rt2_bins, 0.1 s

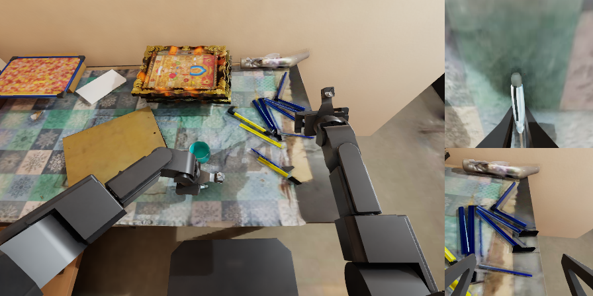R 616 -270 146, 85 -10 -51, -2 -99 15, 99. L 429 130 12, 0 0 -100, -100 5 0, 12. Base. Camera 215 24 652, 49 1 -87, -2 -100 -2

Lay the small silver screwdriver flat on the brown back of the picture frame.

0 128 128 128 128 128 128 2 126 129 129 130 131 129 255 128 128 128
